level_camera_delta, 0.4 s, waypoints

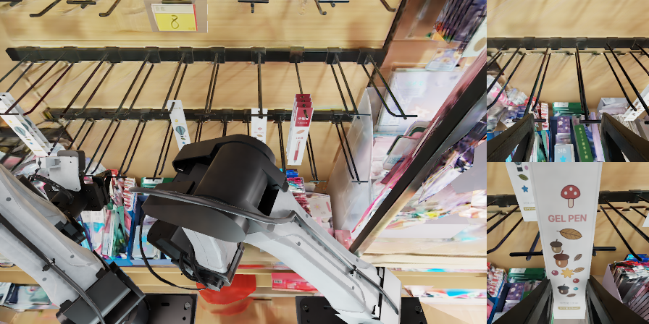R -96 582 354, -1 26 97, 100 2 0, 32. L -346 530 377, 1 36 93, 100 -1 -1, 62. Camera 1051, -1 79 61, 100 1 0

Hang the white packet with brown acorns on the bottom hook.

R529618491503502498468 L500500500500500500501
